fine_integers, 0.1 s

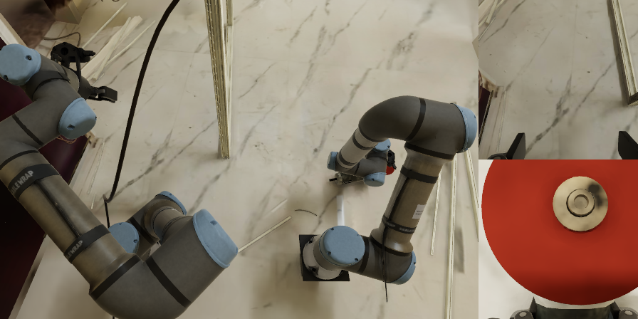R 417 -625 20, 4 -17 -98, -98 -21 0, 60. L 372 393 614, 47 0 -88, -1 -100 0, 88. Camera -179 -26 1272, 47 0 -88, 1 -100 0
41711,-62508,1983,23558,-18939,2074,5952,37196,39261,61439,30468,-137,7581,8760

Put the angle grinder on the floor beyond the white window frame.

41722,-62490,3273,23554,-18937,2065,1943,37197,39261,61443,30467,-138,7583,8760
